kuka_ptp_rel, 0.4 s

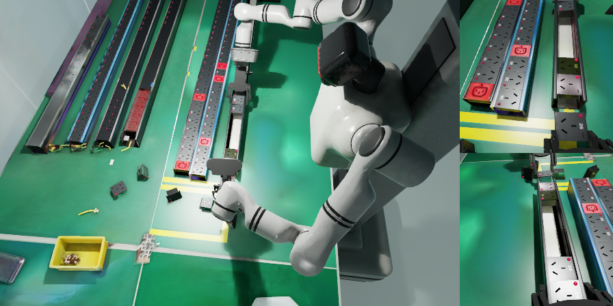R joints 28 90 -86 -43 -101 -90 71, 322 -262 70, 1 57 -82, 100 -1 0, 61. L joints -25 -97 107 79 109 72 248, 323 119 58, 7 -52 -85, -100 -7 -3, 48. Camera 262 546 1014, 6 -51 -86, -99 -11 0

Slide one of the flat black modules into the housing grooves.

R: GRIP(20.5)
L: PTP_REL {A1 -0.51, A2 -1.19, A3 0.84, A4 0.40, A5 1.33, A6 -0.55, A7 -1.70}
L: GRIP(4.8)
